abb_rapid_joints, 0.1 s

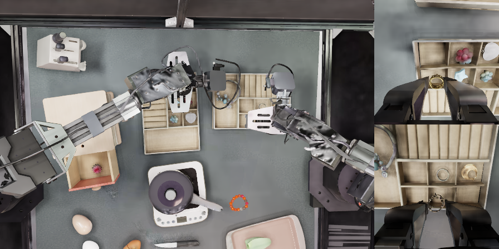R joints -33 -1 40 -1 50 58, 159 -229 54, 1 1 -100, -1 -100 -1, 23. L joints 30 42 -22 1 70 23, 259 8 36, -1 2 -100, -100 -4 1, 20. Camera 211 39 868, -7 -7 -99, -1 -100 7
T_ROB_R: MoveAbsJ [-33.5,-1.1,39.5,-1.4,50.4,58.3], vmax, fine, tool0;
T_ROB_R: g_MoveTo 23.1;
T_ROB_L: MoveAbsJ [29.6,41.9,-22.2,0.6,69.6,23.5], vmax, fine, tool0;
T_ROB_L: g_MoveTo 20.2;

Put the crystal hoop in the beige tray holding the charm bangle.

T_ROB_R: MoveAbsJ [-33.3,0.6,40.7,-1.5,49.6,58.5], vmax, fine, tool0;
T_ROB_R: g_MoveTo 12.8;
T_ROB_L: MoveAbsJ [29.8,41.1,-21.9,0.9,69.4,23.5], vmax, fine, tool0;
T_ROB_L: g_MoveTo 0.0;
